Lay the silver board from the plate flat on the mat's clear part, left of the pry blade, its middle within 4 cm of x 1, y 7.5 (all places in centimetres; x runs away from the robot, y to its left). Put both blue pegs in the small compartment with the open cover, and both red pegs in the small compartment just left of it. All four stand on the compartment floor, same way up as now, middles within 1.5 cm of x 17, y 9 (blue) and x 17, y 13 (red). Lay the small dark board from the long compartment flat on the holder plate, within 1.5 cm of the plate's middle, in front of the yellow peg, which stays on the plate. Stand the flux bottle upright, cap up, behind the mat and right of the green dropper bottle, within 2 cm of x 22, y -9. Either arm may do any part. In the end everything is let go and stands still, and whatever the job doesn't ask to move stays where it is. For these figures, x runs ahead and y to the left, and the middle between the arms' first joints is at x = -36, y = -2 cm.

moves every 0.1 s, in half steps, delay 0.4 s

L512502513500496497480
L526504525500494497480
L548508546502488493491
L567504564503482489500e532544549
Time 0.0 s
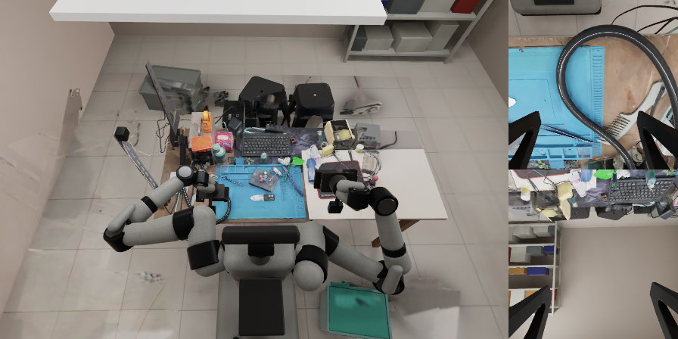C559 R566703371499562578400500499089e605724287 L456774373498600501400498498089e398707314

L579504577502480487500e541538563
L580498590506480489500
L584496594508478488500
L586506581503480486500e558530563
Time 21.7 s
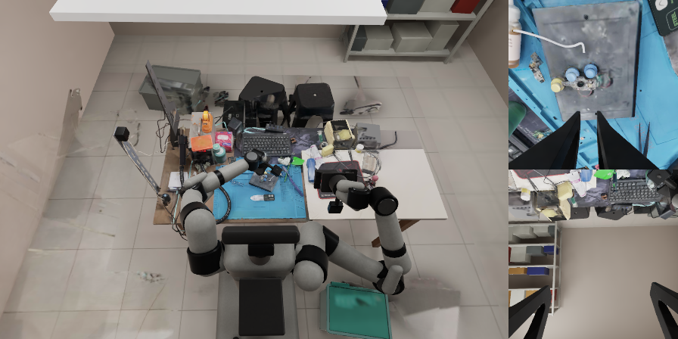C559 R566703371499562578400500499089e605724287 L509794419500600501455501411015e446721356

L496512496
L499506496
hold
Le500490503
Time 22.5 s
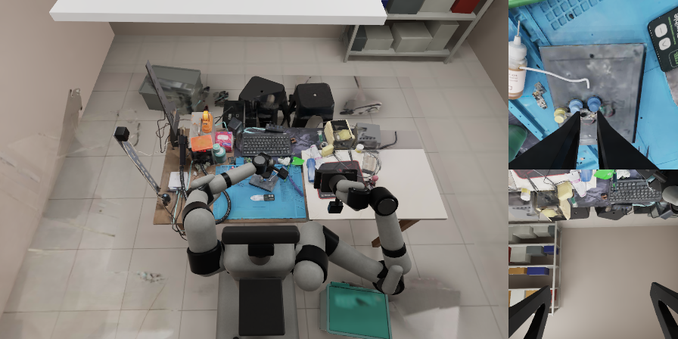C559 R566703371499562578400500499089e605724287 L513799416500600500456500410015e450723356

L499510493
L500504497
hold
hold
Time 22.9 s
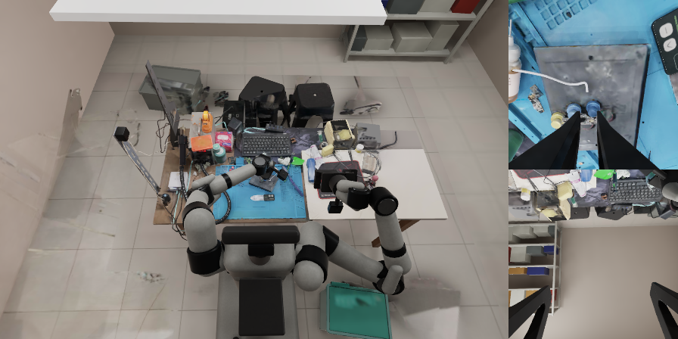C559 R566703371499562578400500499089e605724287 L513800416499600500457500410015e451724356

L501500499501500499492
L501500499501500499492
hold
hold
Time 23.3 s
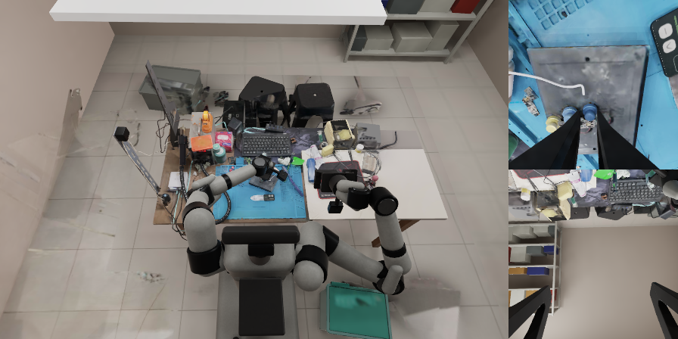C559 R566703371499562578400500499089e605724287 L513801416499600499457499410015e451725356

hold
hold
hold
hold
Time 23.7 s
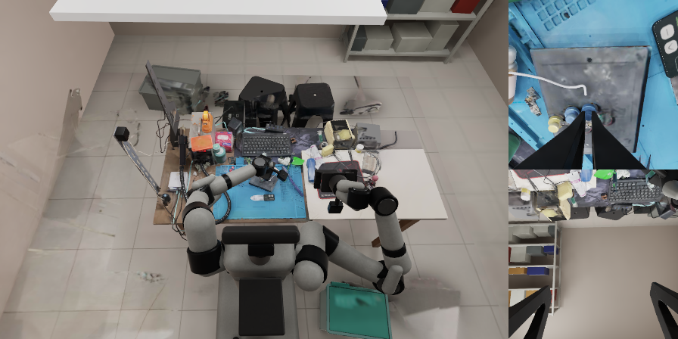C559 R566703371499562578400500499089e605724287 L513801416500600500457500410006e451725355

L500488500
L500474500
L499474499
L496478504
L494486503
L496492501
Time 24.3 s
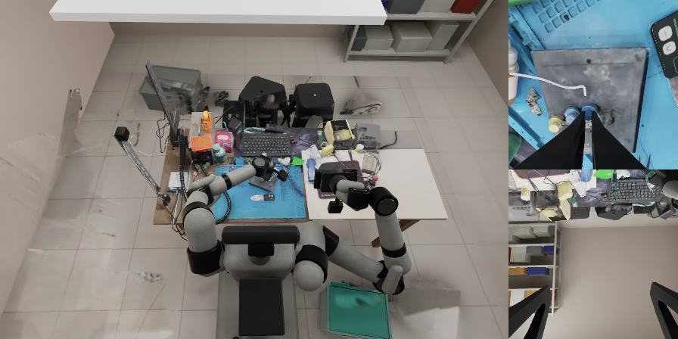C559 R566703371499562578400500499089e605724287 L514800415501600500456501410006e450724355

L496494501
L496496501
L497496503
L499496501
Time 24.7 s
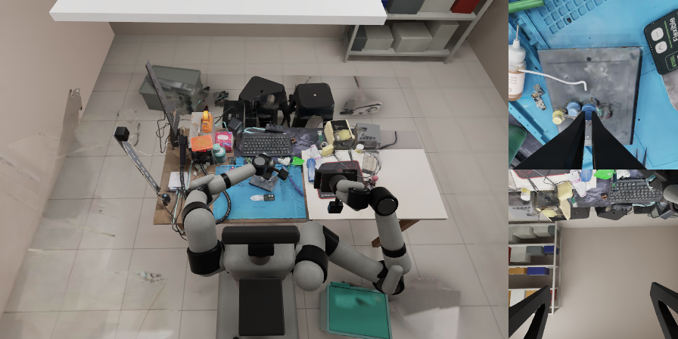C559 R566703371499562578400500499089e605724287 L514797416501600501456501410006e449723356

L499496501
hold
hold
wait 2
L483500508500504500500
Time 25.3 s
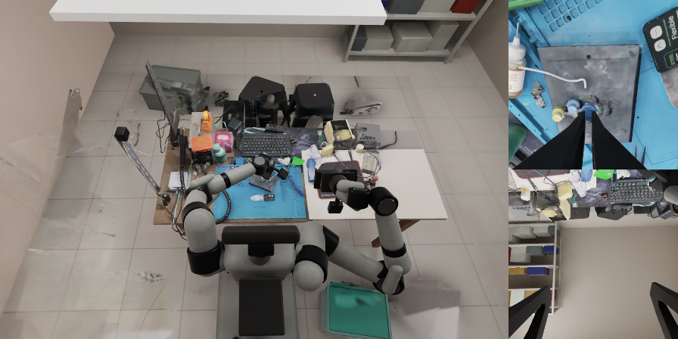C559 R566703371499562578400500499089e605724287 L513797416500600500457500410006e449723356

L467500517500510500500
L438500530500516500500
L418500541500518500500
L403502548501522501500
L398504548501524501500
L409504543501522501500
L421504541503520500500
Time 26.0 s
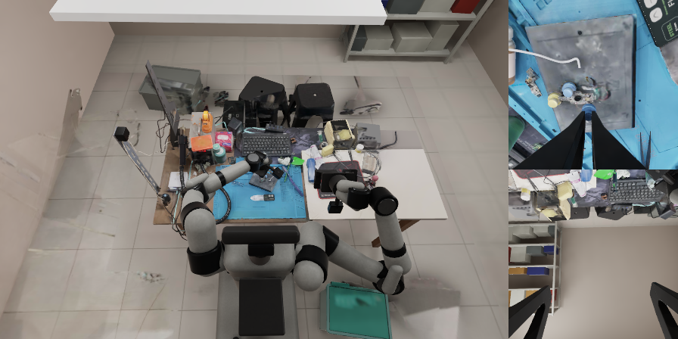C559 R566703371499562578400500499089e605724287 L506797419500600499448499414006e445721355

L448514529501514499500
L467524520501508499500
L490532507501506499500
L504532502
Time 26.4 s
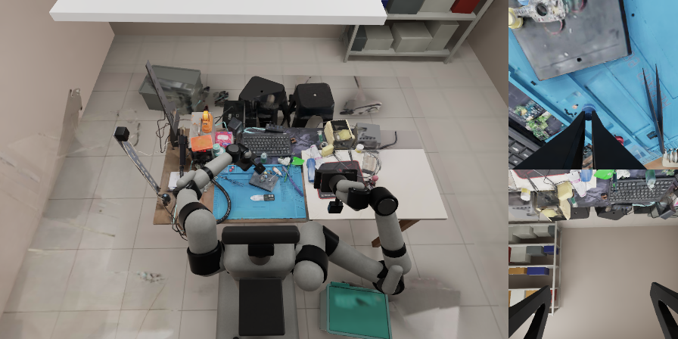C559 R566703371499562578400500499089e605724287 L485798428500600499434499425006e440717355

L507530496
L506524495
L506512497
L506508497
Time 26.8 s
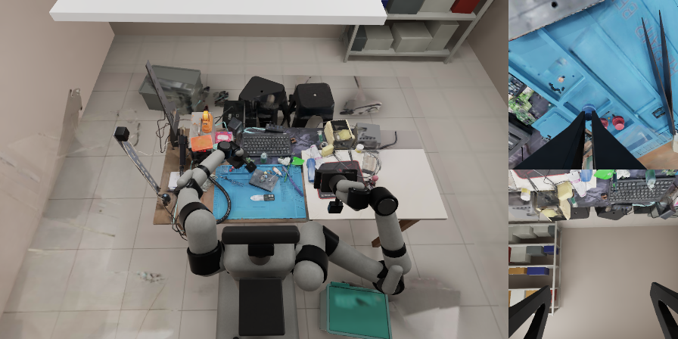C559 R566703371499562578400500499089e605724287 L480801432499600500432499427006e442717356

L504506499
L503506497
L503506497
L503506497
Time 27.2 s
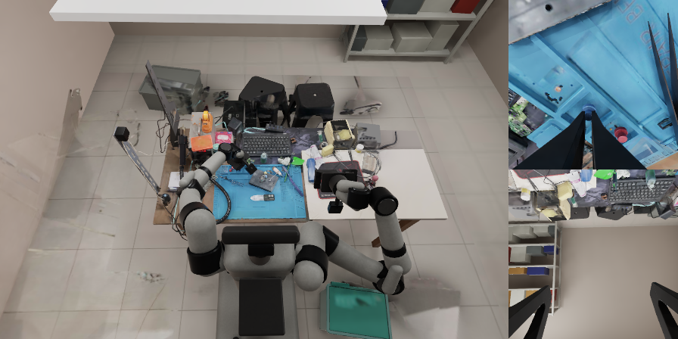C559 R566703371499562578400500499089e605724287 L480804432499600500432499427006e443719356

L501506499
hold
hold
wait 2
L500500500500500500510
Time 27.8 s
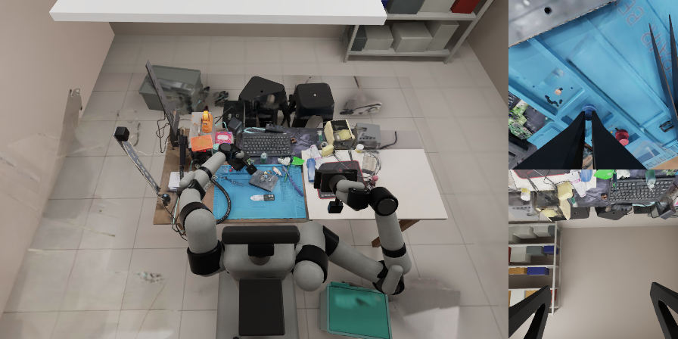C559 R566703371499562578400500499089e605724287 L480804431500600500431500427006e443719356

L500500500500500500510
L500500500500500500507
hold
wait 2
L501480499
